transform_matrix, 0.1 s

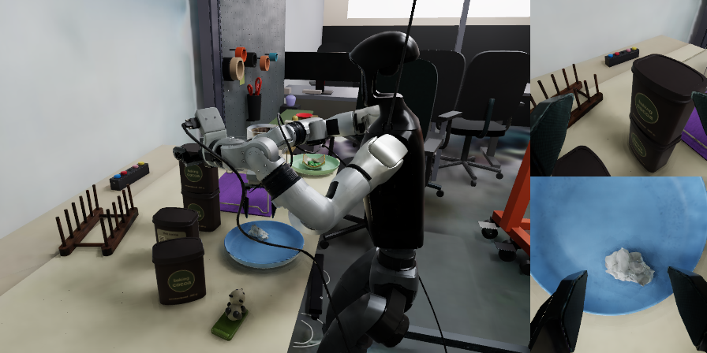R 277 97 70, -12 48 -87, 97 24 -1, 60. L 396 186 258, 81 -56 -19, -57 -82 2, 85. Camera -10 859 506, 31 -87 -38, -94 -34 0
right matrix: -0.202 0.972 -0.123 0.277 0.845 0.236 0.479 0.097 0.494 -0.007 -0.869 0.070; gripper: 0.060
left matrix: 0.165 -0.568 0.806 0.396 -0.096 -0.823 -0.560 0.186 0.982 0.015 -0.190 0.258; gripper: 0.085

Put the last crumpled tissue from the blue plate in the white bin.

right matrix: -0.206 0.971 -0.124 0.275 0.845 0.240 0.479 0.096 0.494 -0.006 -0.869 0.073; gripper: 0.076
left matrix: 0.164 -0.568 0.806 0.396 -0.095 -0.823 -0.560 0.186 0.982 0.015 -0.189 0.258
